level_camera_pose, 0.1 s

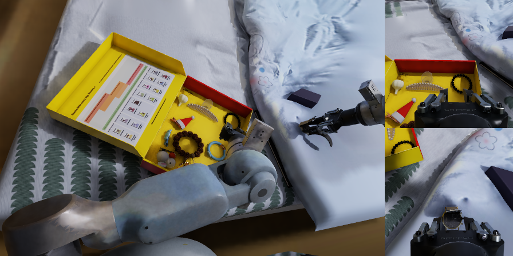R 652 602 407, -21 96 19, 65 -1 76, 42. L 348 591 349, 28 64 71, 94 -4 -34, 30. Camera 718, 31 84 45, 94 -35 0
R663651352479596519565499576042 L587648337528564571594496466030

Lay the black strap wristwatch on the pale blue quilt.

R664651351480596518566499576000 L593650335529564571593496465030
